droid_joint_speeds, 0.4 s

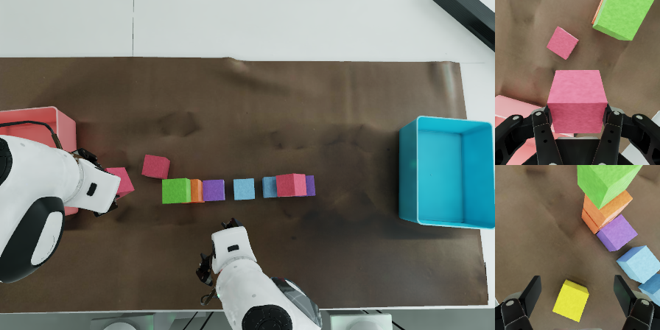R joints 30 -3 22 -131 0 151 -2, 363 78 186, 21 30 -93, 82 -57 0, 87. L joints -8 -10 -7 -119 2 110 52, 497 316 257, 0 5 -100, -90 -43 -2, 61. Camera 461 16 899, 13 -3 -99, 0 -100 3

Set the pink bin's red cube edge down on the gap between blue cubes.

[-0.71, -0.22, 0.72, -0.55, -1.00, 0.66, 1.57, 0.00, -0.23, 0.11, -0.13, 0.09, -0.37, 0.24, 0.14, 0.76]
